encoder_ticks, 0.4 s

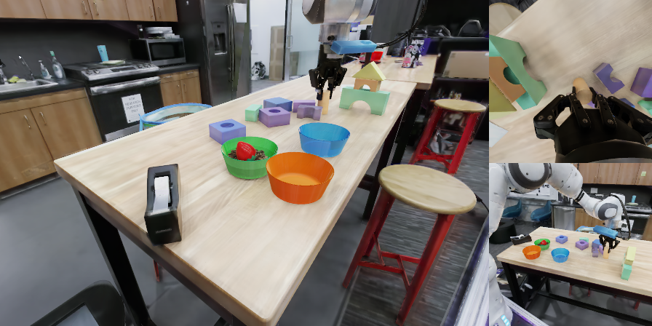R joints -13 29 -20 -96 13 125 -19, 582 -338 60, 0 1 -100, 34 94 1, 38. Camera 153 425 266, 65 -58 -49, -68 -74 -1
1897,2378,1822,950,2195,3465,1836,38

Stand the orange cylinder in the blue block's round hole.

1900,2364,1814,963,2187,3433,1845,0
